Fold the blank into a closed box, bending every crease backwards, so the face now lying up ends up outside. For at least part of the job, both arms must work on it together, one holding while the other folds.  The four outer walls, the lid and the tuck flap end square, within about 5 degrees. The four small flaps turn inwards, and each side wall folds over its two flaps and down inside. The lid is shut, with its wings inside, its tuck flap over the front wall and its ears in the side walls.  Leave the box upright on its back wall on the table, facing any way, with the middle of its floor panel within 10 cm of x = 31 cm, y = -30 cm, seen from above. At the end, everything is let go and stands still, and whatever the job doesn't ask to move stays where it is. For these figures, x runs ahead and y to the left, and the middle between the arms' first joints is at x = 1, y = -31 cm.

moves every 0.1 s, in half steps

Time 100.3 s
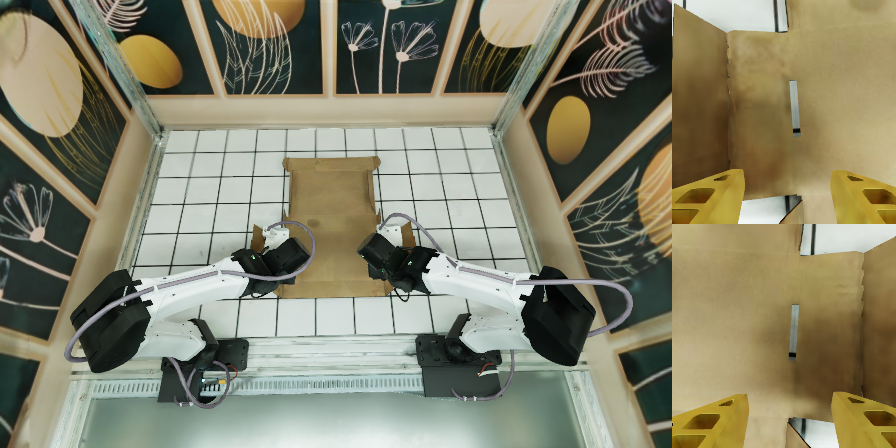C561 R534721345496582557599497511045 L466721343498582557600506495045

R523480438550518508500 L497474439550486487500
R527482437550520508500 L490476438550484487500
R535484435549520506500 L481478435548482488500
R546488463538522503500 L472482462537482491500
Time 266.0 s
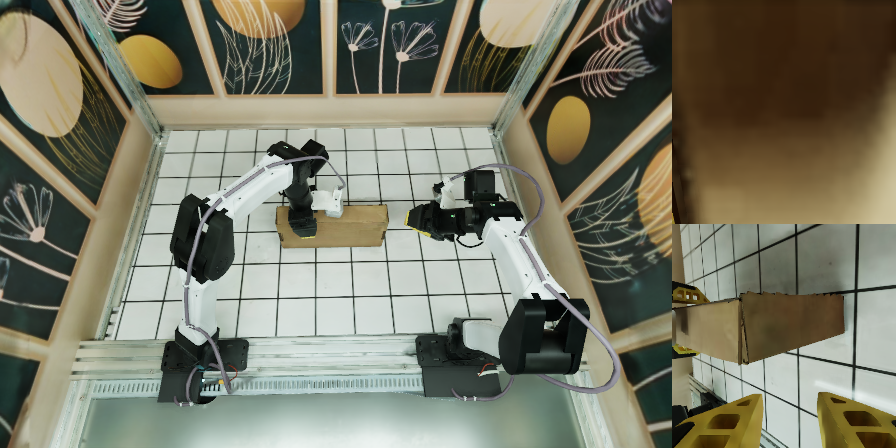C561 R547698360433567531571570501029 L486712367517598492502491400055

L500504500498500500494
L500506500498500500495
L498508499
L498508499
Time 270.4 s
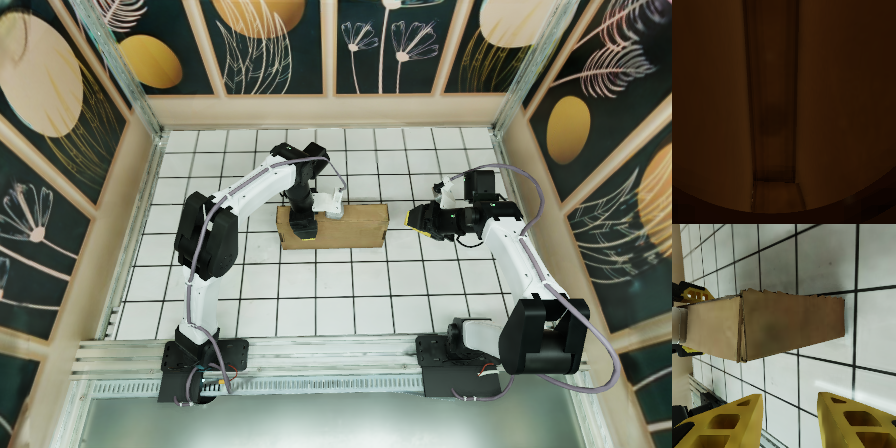C561 R547698360433567531571570501029 L486715367516598488502488401057

L501478498506500499505
L500476498506500499512
L500476500506500499510
L498474500506500499514
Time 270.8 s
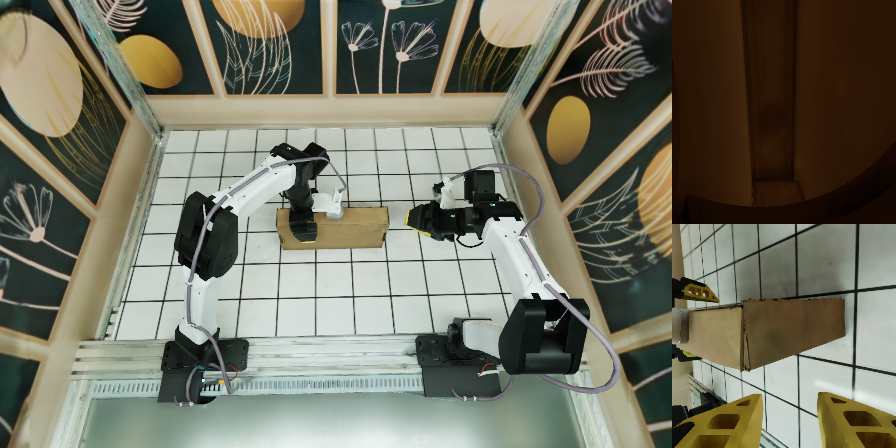C561 R547698360433567531571570501029 L486715367516598488503488401072

L499474502507500496510
L497456503506500492505
L493440504503498489500
L493426504502500483500
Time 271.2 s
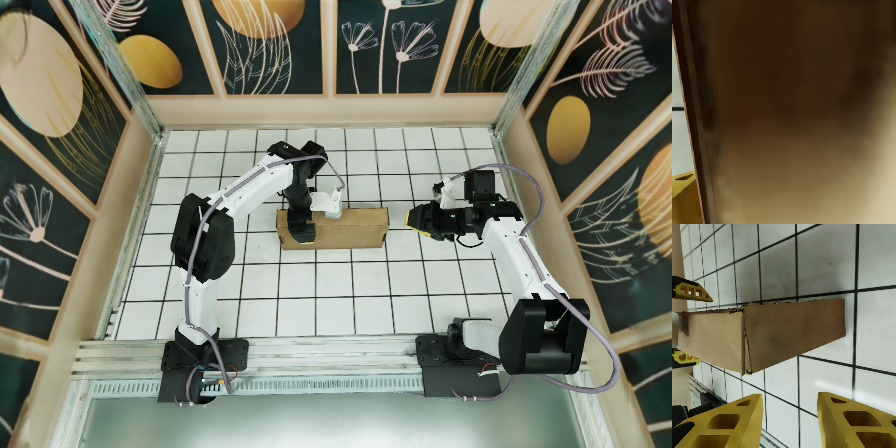C561 R547698360433567531571570501029 L485712366517598488503487401079

L494414508501500479500
L496406509502500477500
L499404504502500477500
L498408500502502477500
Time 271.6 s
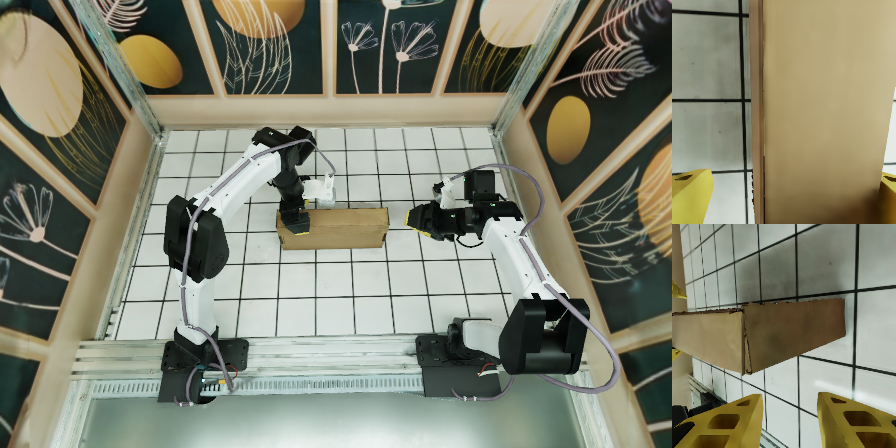C561 R547698360433567531571570501029 L483702367525596488504486401079

L498410499500502475500
L500430498501502481500
L502448500502502485500
L505466497503504489500
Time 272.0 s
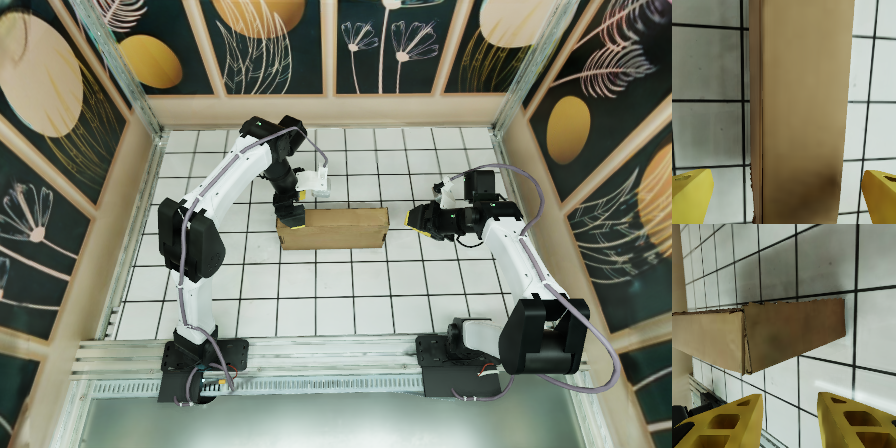C561 R547698360433567531571570501029 L482696367530594486504484401079

L508470500504504491500
L507470504506502492500
L508470506506502492500
L506476507506502492500
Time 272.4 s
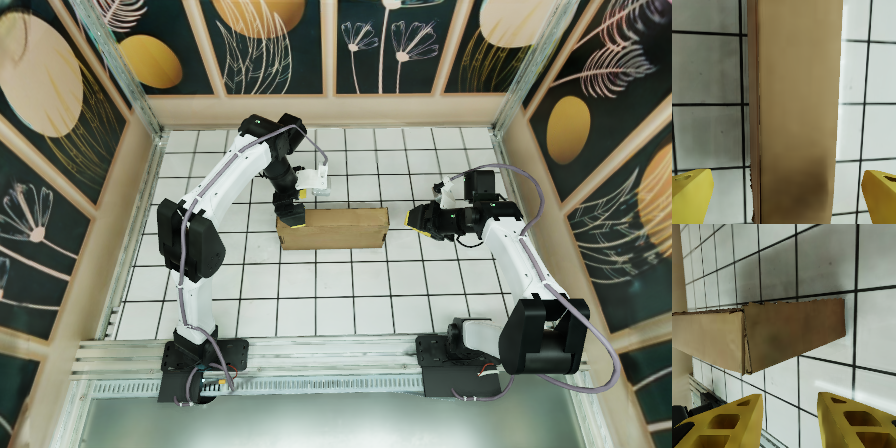C561 R547698360433567531571570501029 L483693367532594486502485401079

L503484503505502495500
L500492502
L500496502
hold
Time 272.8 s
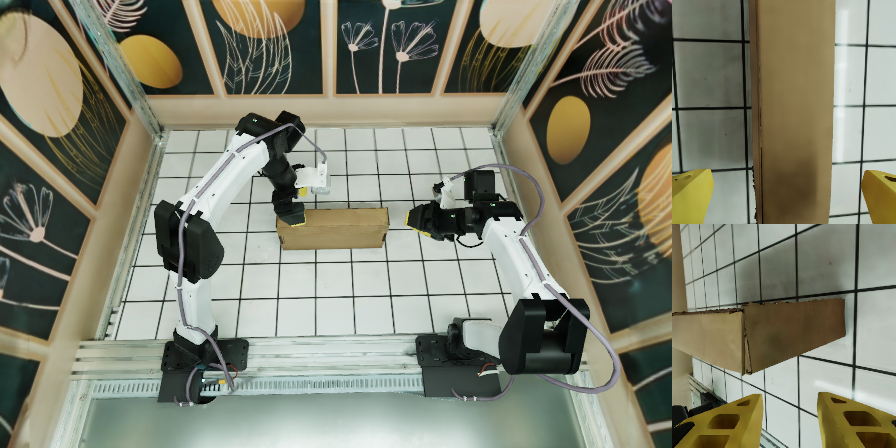C561 R547698360433567531571570501029 L483692367534593487501486401079

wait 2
L500520500499500511505
L501542496495502520506
L500560494493502529508
L499580494489504538506
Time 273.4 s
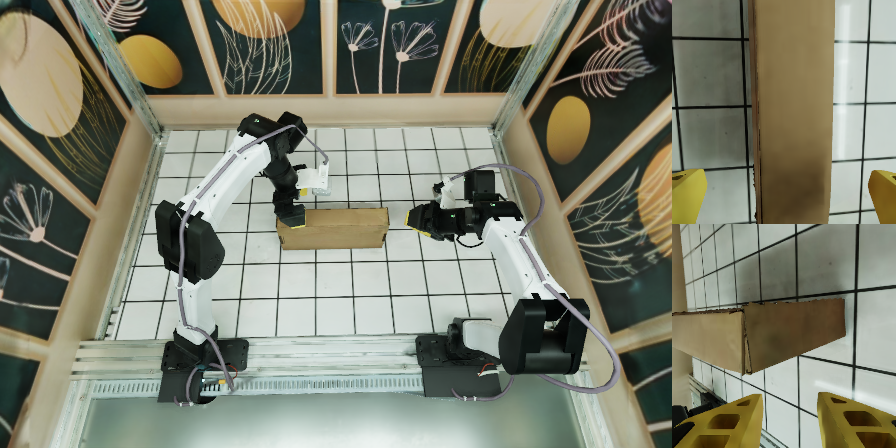C561 R547698360433567531571570501029 L484693366531594487500486401088

L497588495486502535500
L493588498487500528500
L491580496487498522500
L492580494488498518500
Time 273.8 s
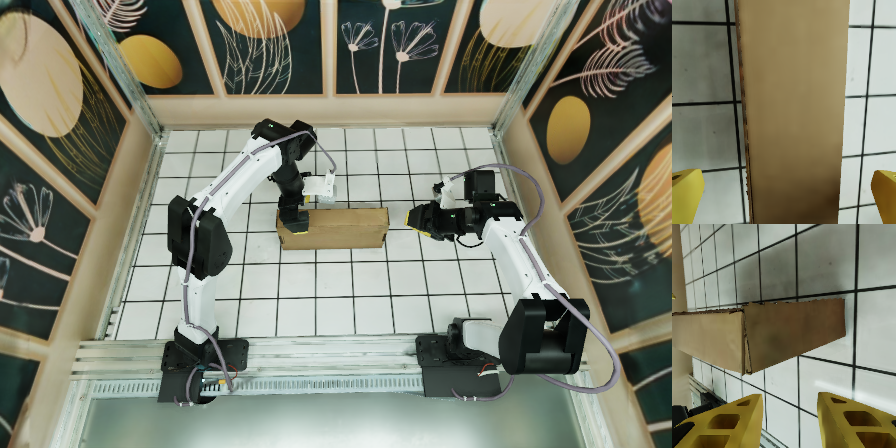C561 R547698360433567531571570501029 L484699365524596483500482402089

L495584497487498516500
L500584500489498515500
L501578504491498513500
L501568504493498512491
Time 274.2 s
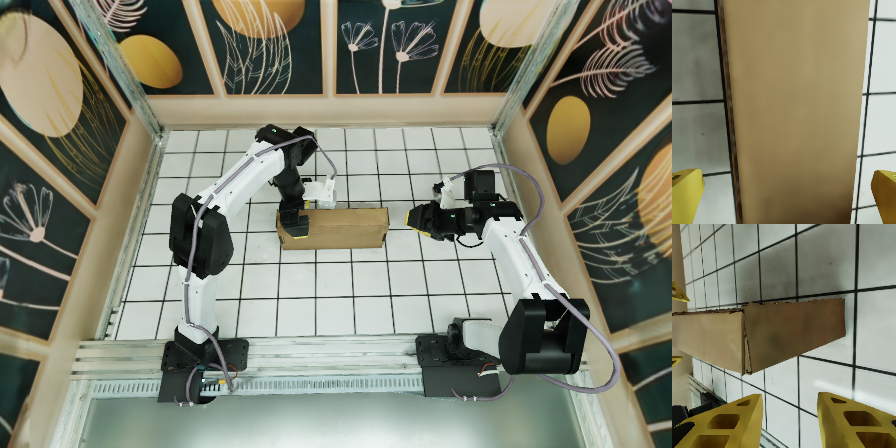C561 R547698360433567531571570501029 L483703365522595480500479402088

L500560502493498512491
L500556502495498512493
L500556500493498512500
L500556500493498512500
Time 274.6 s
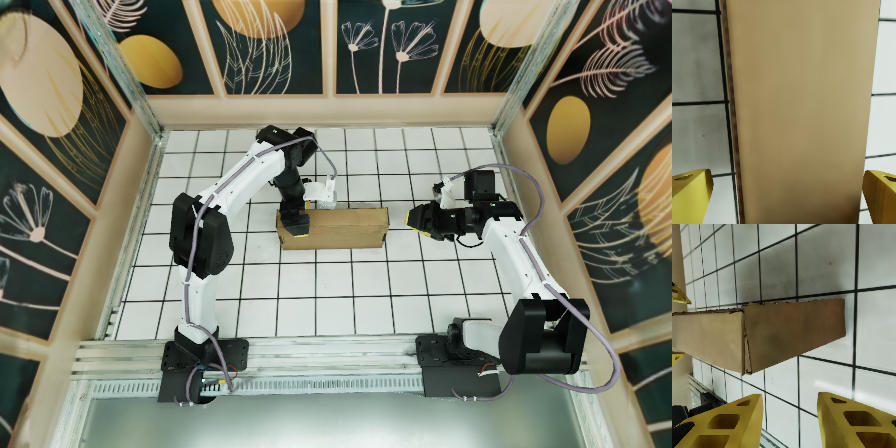C561 R547698360433567531571570501029 L484704365522595480501479402079

L500554500493498512500
L498548500495498512500
L498528500498500509500
L497508503501500504491
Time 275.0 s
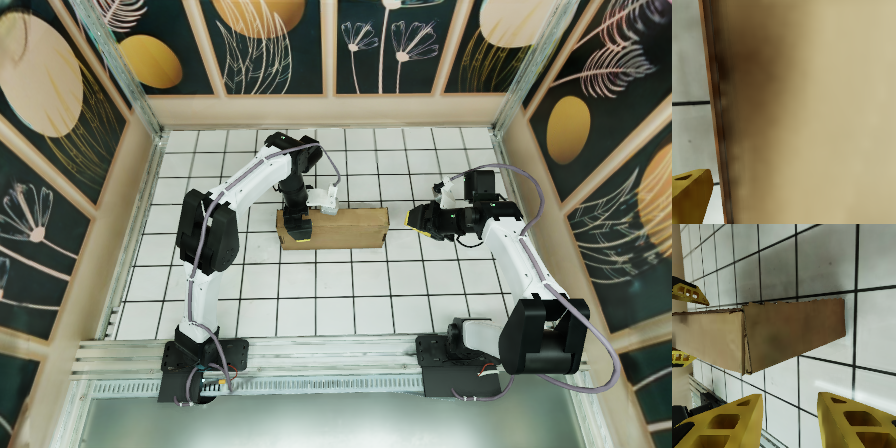C561 R547698360433567531571570501029 L484711365518596477502476403077

L499498502502500501491
L498498500502500500494
hold
hold
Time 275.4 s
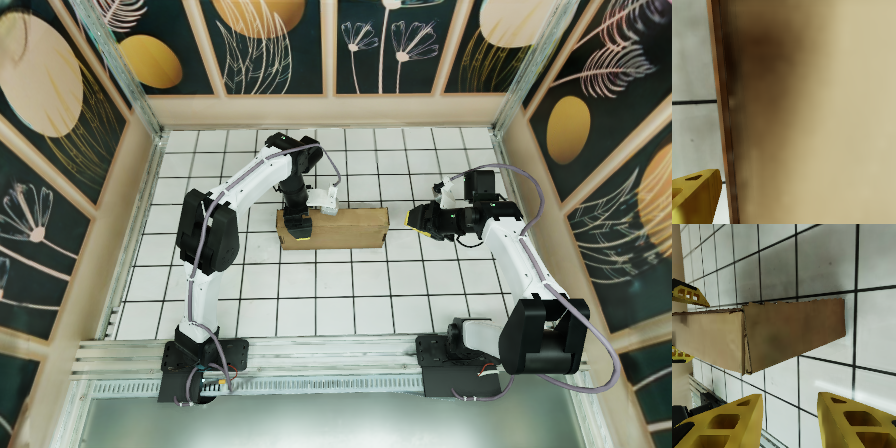C561 R547698360433567531571570501029 L484711365517596477503477403070

L500496498
L500494500
L500494500
L500494500500500500494
L500494502500500500494
L499496504500500500495
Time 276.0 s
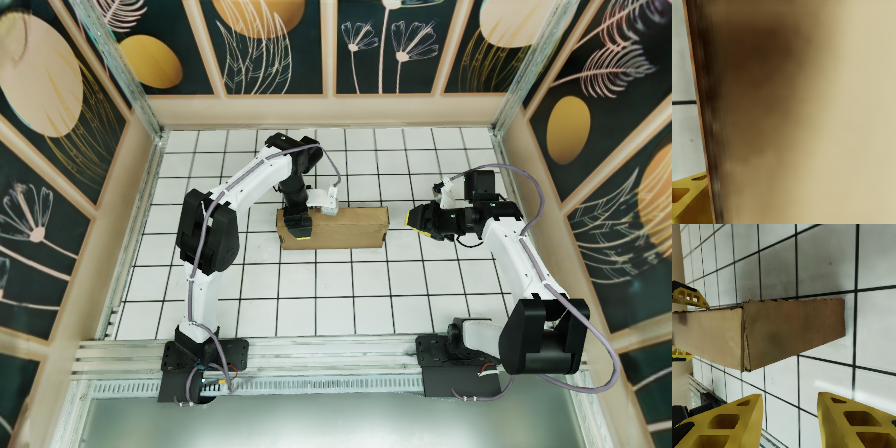C561 R547698360433567531571570501029 L484711365517596477503477403064

L500496506
L500496508
L499496513
L499498513500500500495
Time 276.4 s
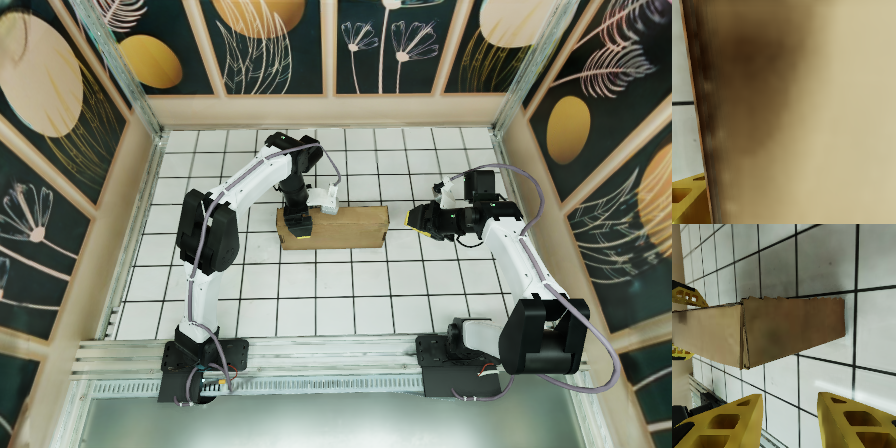C561 R547698360433567531571570501029 L484711365518596478502478403062

L499500513
L499504511
L499506511
L497508511
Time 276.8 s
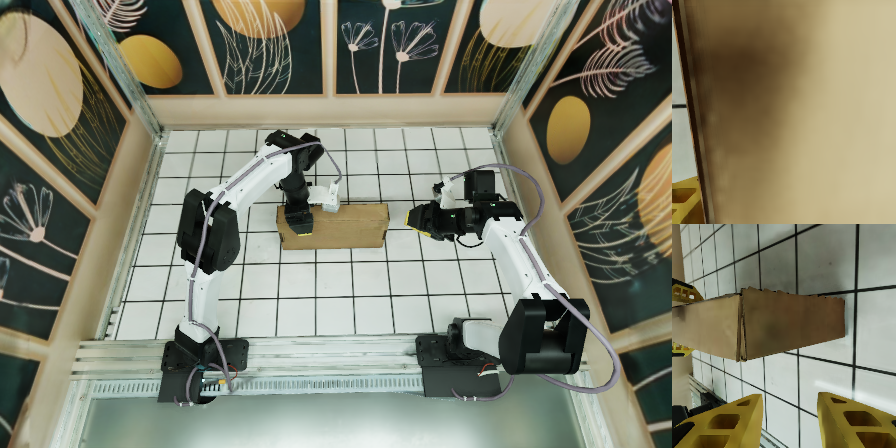C561 R547698360433567531571570501029 L485710367518596480502479402059

L494508510
L494506508
L493504504
L492504502
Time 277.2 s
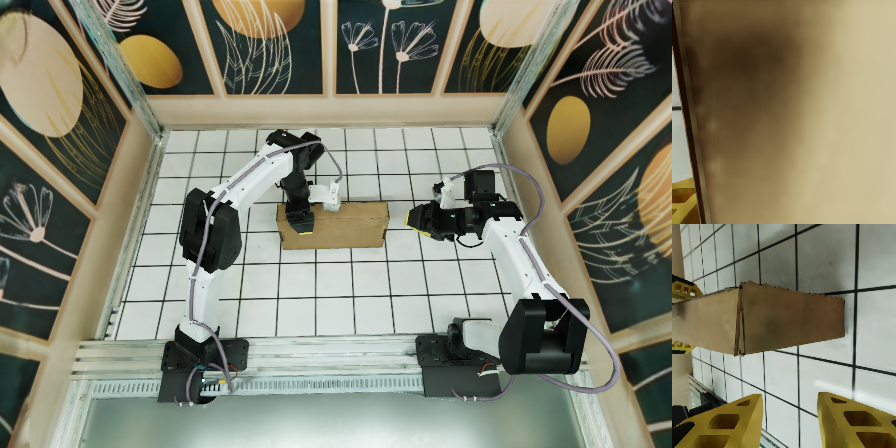C561 R547698360433567531571570501029 L485711368518596480502479402059

L492504502494502501500
L492504502494502501500
L492504500
L495502497
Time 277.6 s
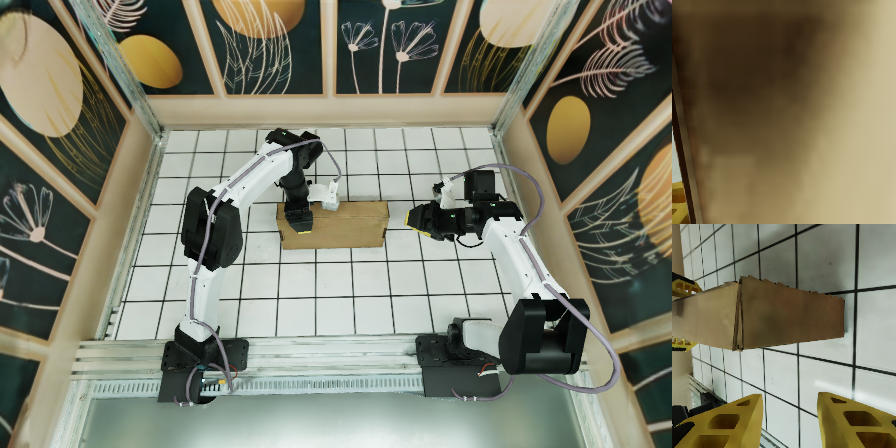C561 R547698360433567531571570501029 L484711368518596478502478403059

L499500496
hold
hold
hold
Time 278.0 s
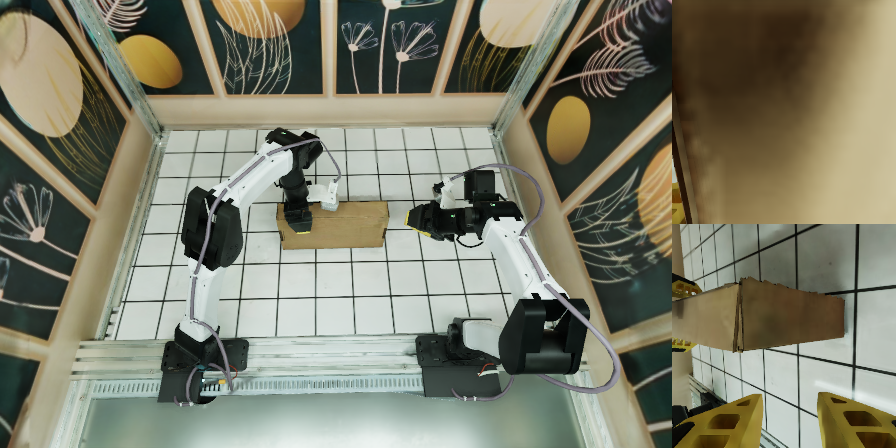C561 R547698360433567531571570501029 L484711368517596477502477403059

L502504500
L502506500
L502510500
L502514500
L502516500
L502520500
L502520500500500500495
L502520501500500500495
L503518503500500500494
L502518501500500500494
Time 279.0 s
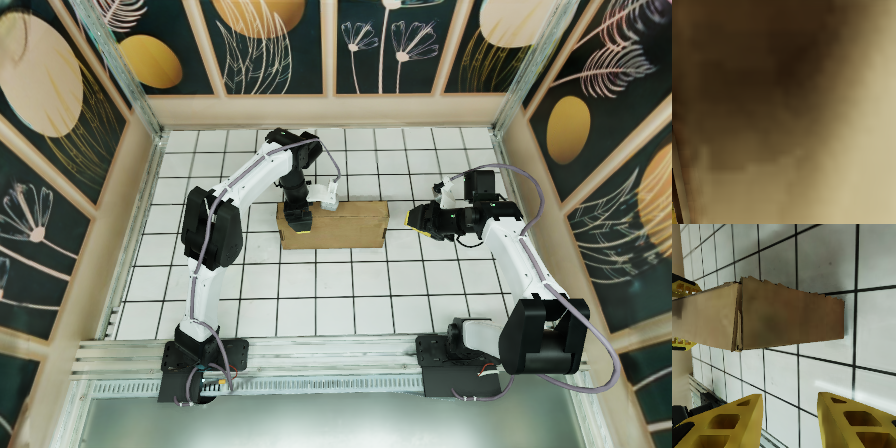C561 R547698360433567531571570501029 L484711369518596478502477403056

L502520501500500500493
L501520498498500500495
L500520494
L498520492
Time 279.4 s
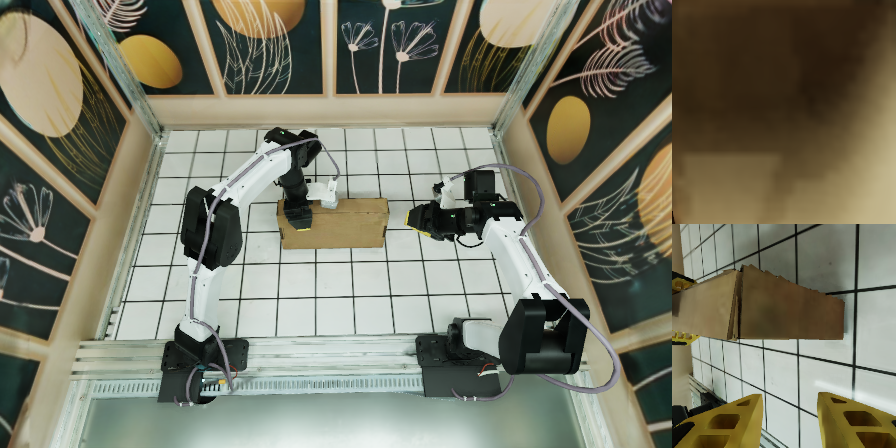C561 R547698360433567531571570501029 L484712370519596480502479402052

L498518490495498503500
L498516490495498503500
L498514490495498503500
L498514490
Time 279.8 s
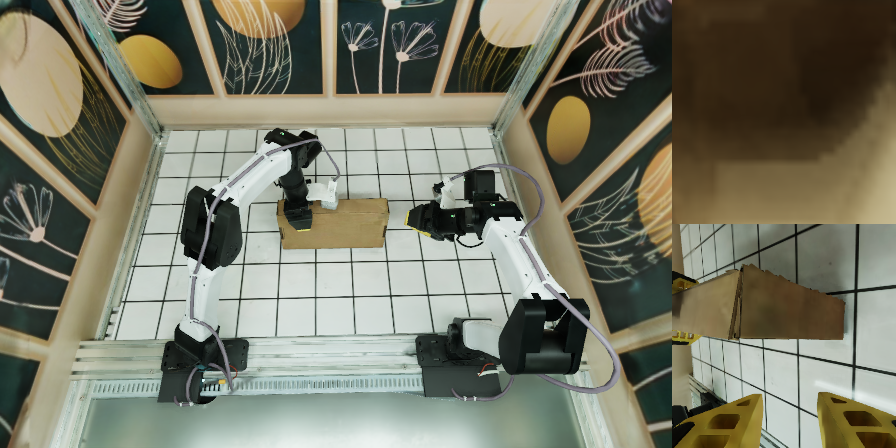C561 R547698360433567531571570501029 L484712370519596480502479402052

L498514490
L498512490
L498512492
L498512490
L498512490
L498512492
L498512490
L498512492
L498512490
L498512490
L500508492499500502500
L502506493503500503500
L501506489505500503500
L503508487509500504500
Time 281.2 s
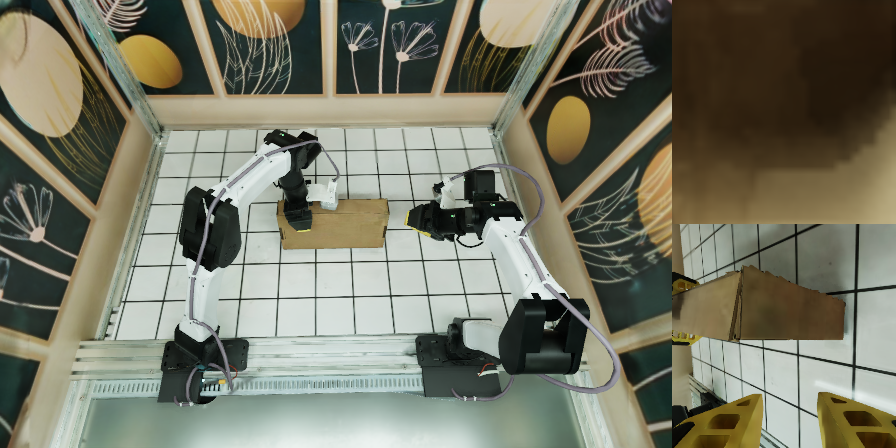C561 R547698360433567531571570501029 L484712370519596481502481402052

L502508483513500503500
L501508481516500504500
L501508481516500504500
L501510481516498504500
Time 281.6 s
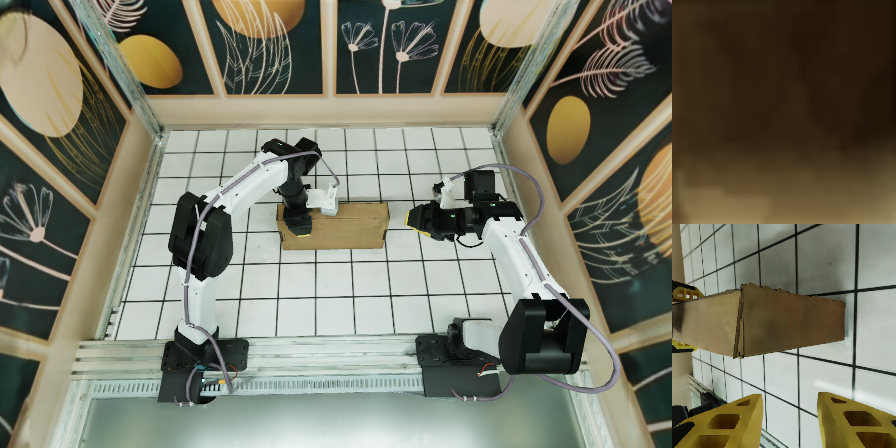C561 R547698360433567531571570501029 L484713368519598489502489401052

L502510483514498505500
L500510485512498505500
L501508487509498504500
L501508489507498504500
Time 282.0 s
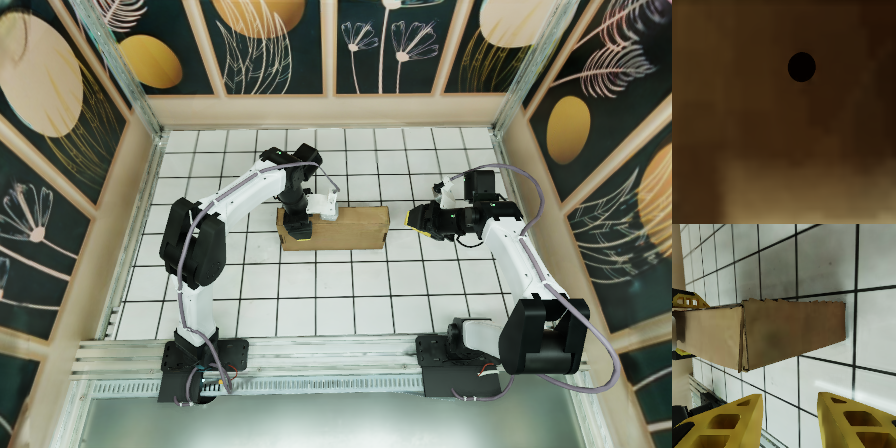C561 R547698360433567531571570501029 L484713366519598495502495400052

L502506491505498505500
L502506493
L500504494501498504504
L500502494
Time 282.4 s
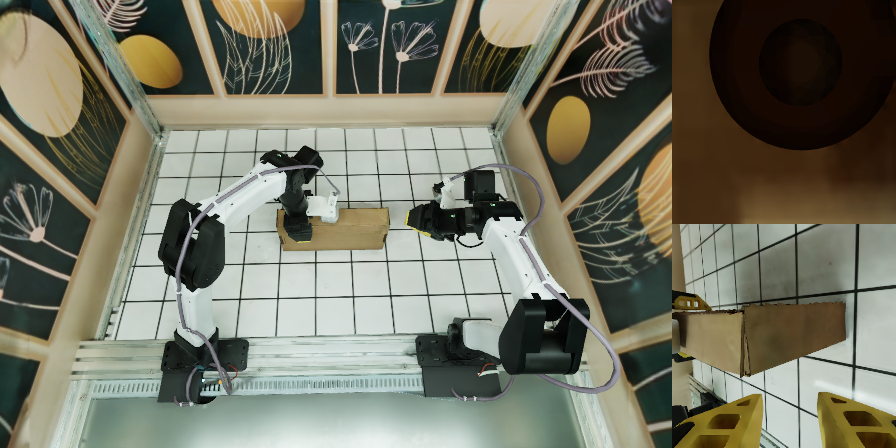C561 R547698360433567531571570501029 L484714365518598496501495400054

L503500497500498502507
L505494503504498501505
L505490503
L505486505506498499500
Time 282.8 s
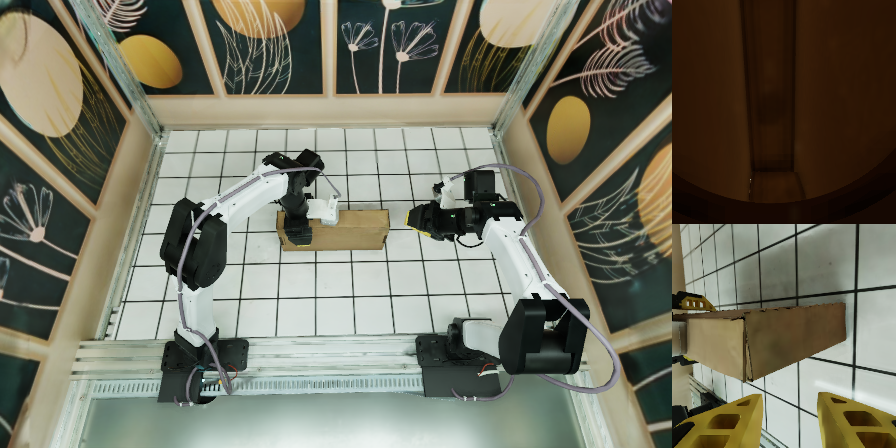C561 R547698360433567531571570501029 L483716364516599494502494400060

L505484505506498499500
L503484505506498499500
L504484507505500497505
L504486507505500497505
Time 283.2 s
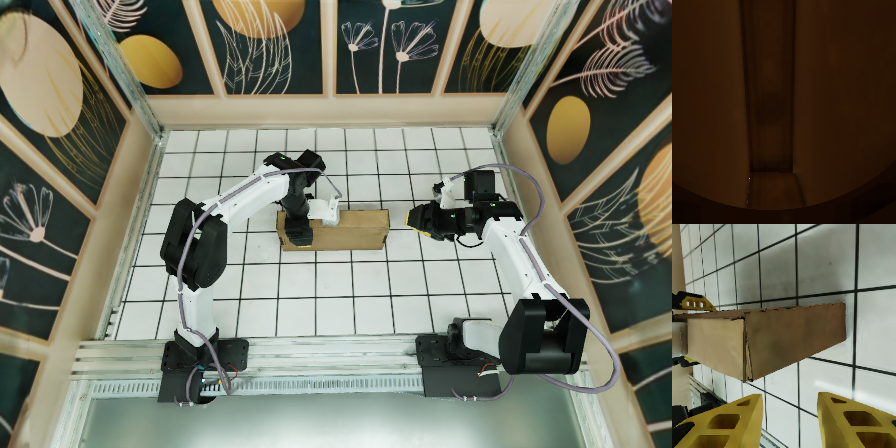C561 R547698360433567531571570501029 L484716364516599494502494400063

L502486508505500497500
L502486508
L502486508
L502486508
L502480508505500497520
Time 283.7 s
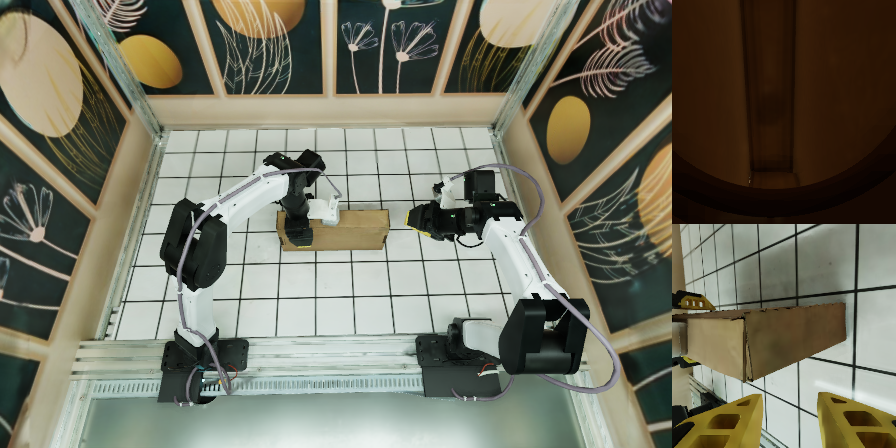C561 R547698360433567531571570501029 L484715364516599495502494400069

L502476508503500497520
L501474506498498492513
L496472501490498486500
L494472491483498482500
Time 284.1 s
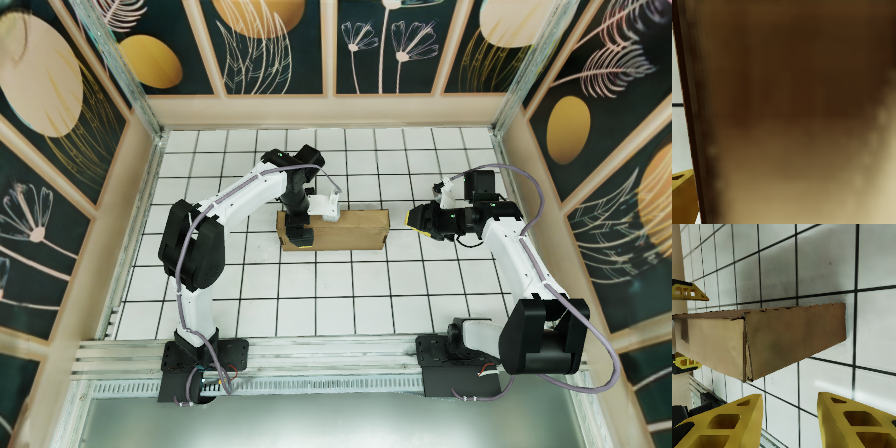C561 R547698360433567531571570501029 L484712366519598496503495400087

L493470487478498477500
L496466485477502473506
L499466480476504471506
L501472479472502472500
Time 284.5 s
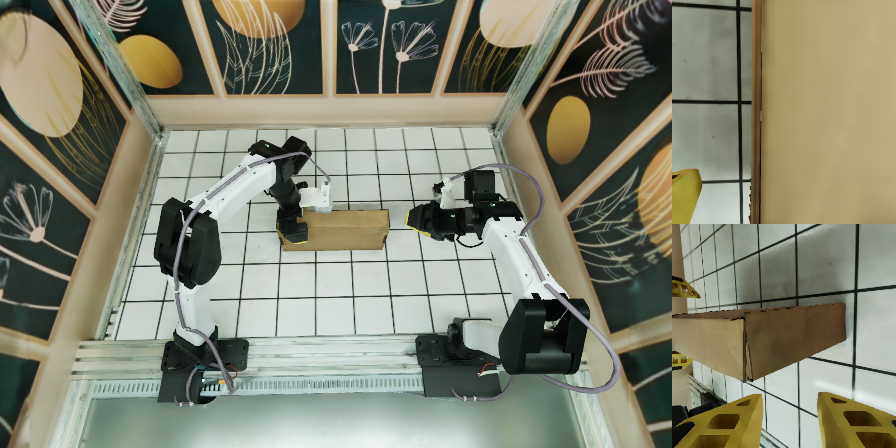C561 R547698360433567531571570501029 L482709366529595489505487401092

L501476479468502473500
L504480483466500474500
L504490483463500476500
L503504479459500477500
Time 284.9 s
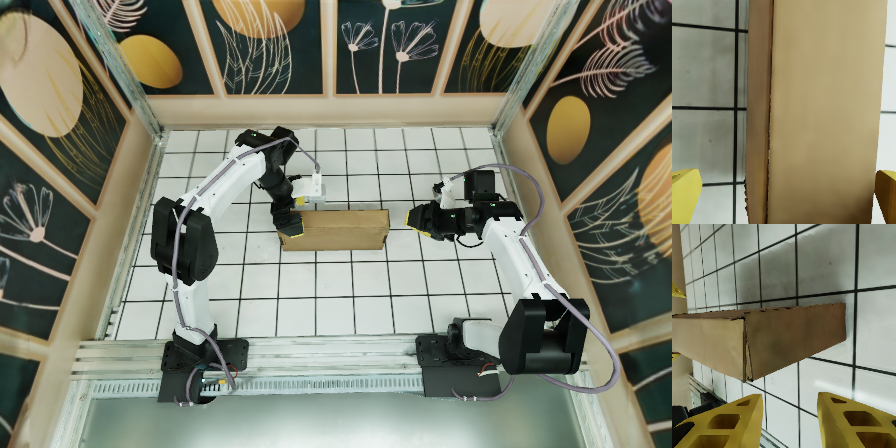C561 R547698360433567531571570501029 L481703366539590483505479402092

L500512477455500478500
L500512477455500478500
L501506481455498478500
L503506481463500483500
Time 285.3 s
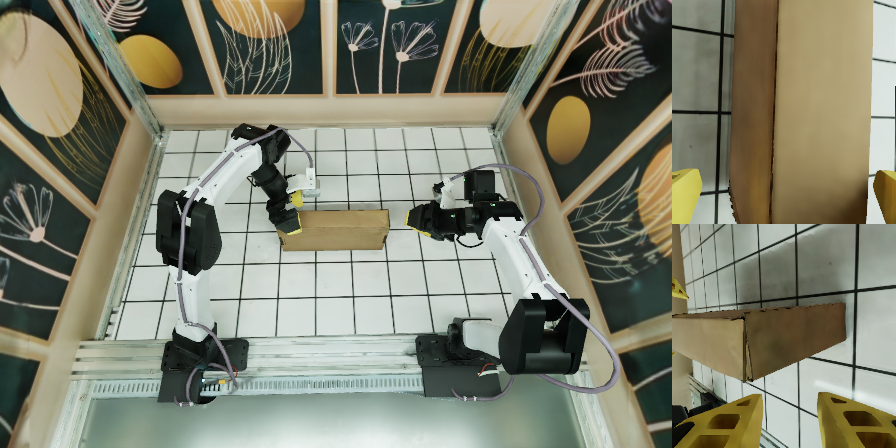C561 R547698360433567531571570501029 L480702366546584472504466406092

L505508480470500487500
L507510480477502489500
L508512483479502491500
L507514486482502492500
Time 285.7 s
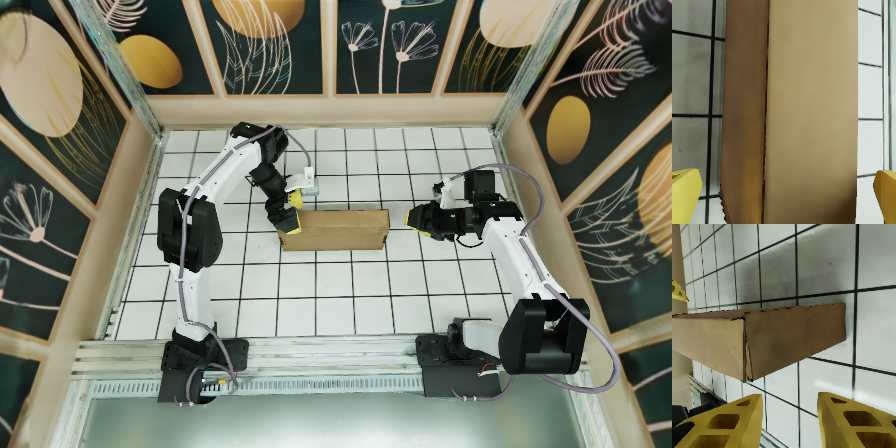C561 R547698360433567531571570501029 L480702365549582468503462407092

L505514488482500494500
L504514491484500496500
L502508493489500497500
L501500496
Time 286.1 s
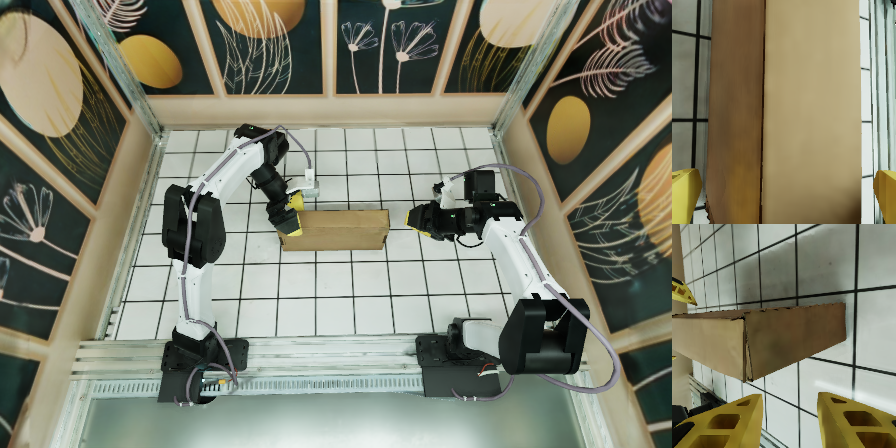C561 R547698360433567531571570501029 L481704364550578463502456410092

hold
hold
hold
hold
hold
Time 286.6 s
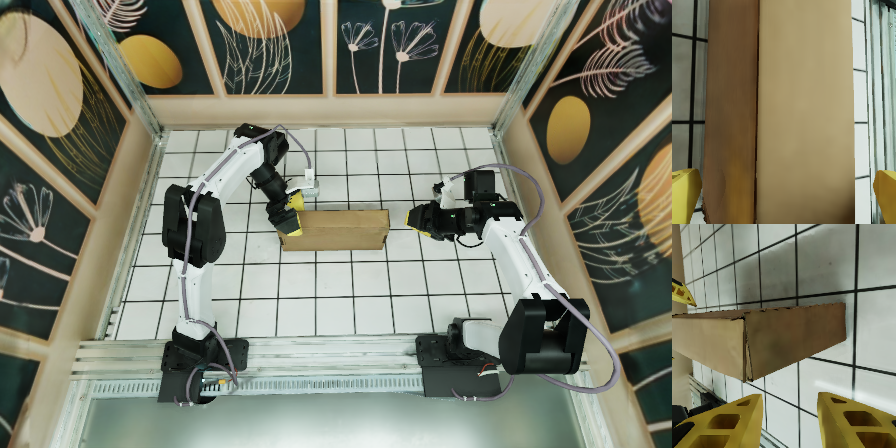C561 R547698360433567531571570501029 L481703364551577462501455411092

L499502502502500501490
L499502502500500502490
L499504504500500502485
L499504504502500501490
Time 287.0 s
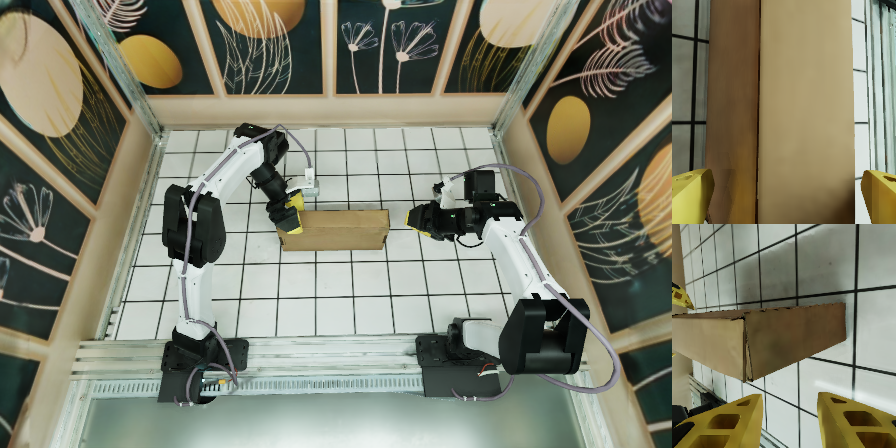C561 R547698360433567531571570501029 L481703364551577462501455410076

L499504502500500502491
L499506502
L499506502500500502494
L499506502
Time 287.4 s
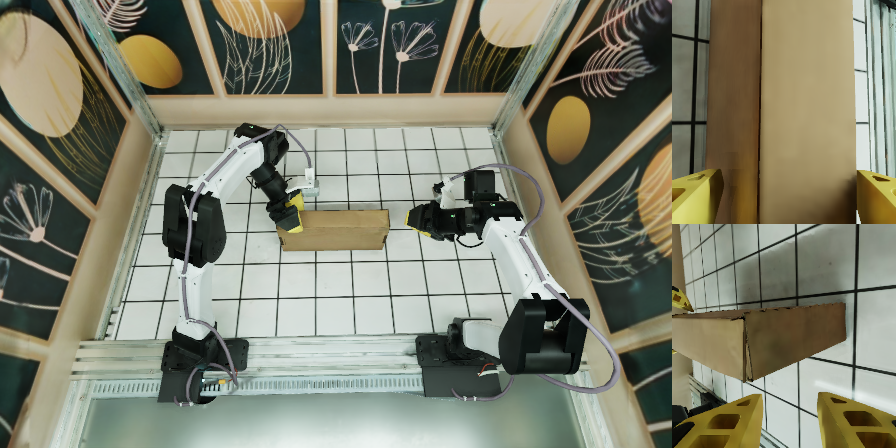C561 R547698360433567531571570501029 L481703364551577462501455411067

L497504505
L498504507
L498504509
L498502507
